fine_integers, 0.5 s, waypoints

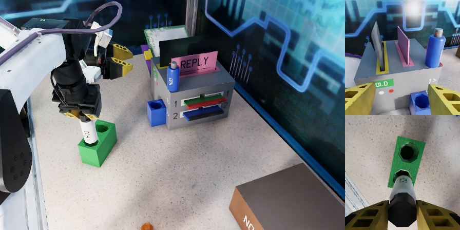R 193 46 173, 11 20 -97, 88 -47 0, 26. L 354 200 200, 95 -31 -10, -31 -95 0, 56. Camera 160 -514 658, 32 67 -67, 91 -41 3
19270,4602,17346,-25868,-15471,-2958,2622,35447,19957,20032,21537,-3374,19570,5634

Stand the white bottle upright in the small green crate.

19472,5058,15972,-25790,-15455,-2664,0,35449,19955,20029,21538,-3375,19568,5774
